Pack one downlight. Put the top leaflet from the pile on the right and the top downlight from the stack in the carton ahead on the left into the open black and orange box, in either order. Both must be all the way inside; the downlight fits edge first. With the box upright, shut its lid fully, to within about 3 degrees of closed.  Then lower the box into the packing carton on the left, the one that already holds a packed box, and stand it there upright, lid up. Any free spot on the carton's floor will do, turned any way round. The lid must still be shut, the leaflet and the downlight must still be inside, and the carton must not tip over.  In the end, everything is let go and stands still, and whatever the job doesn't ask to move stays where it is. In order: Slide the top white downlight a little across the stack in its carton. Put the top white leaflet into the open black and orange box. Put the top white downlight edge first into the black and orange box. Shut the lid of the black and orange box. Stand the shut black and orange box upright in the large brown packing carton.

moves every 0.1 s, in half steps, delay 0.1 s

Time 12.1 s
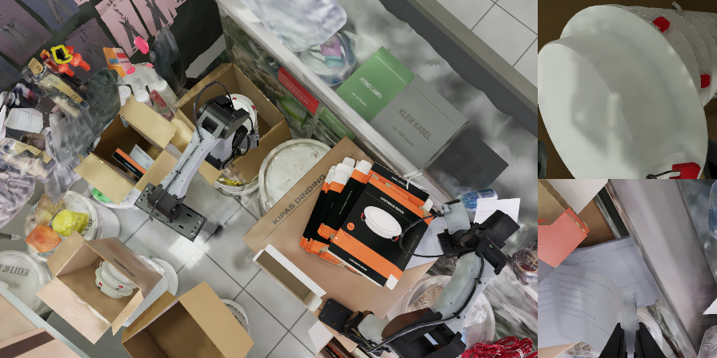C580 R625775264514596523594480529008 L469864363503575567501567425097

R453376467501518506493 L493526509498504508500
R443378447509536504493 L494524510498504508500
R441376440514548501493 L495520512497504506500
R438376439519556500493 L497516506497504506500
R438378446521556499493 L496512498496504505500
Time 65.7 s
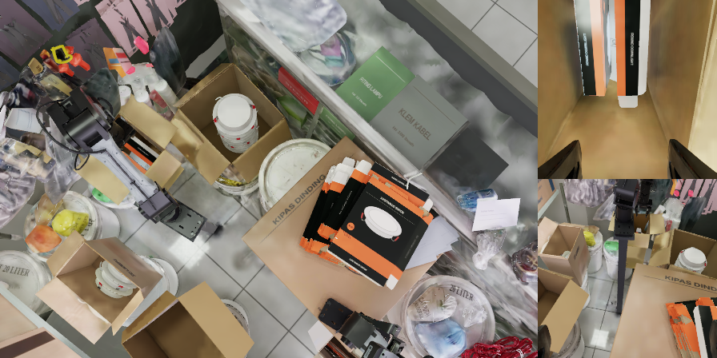C580 R544725208425546547550493586098 L377849346500600499560501580054

done
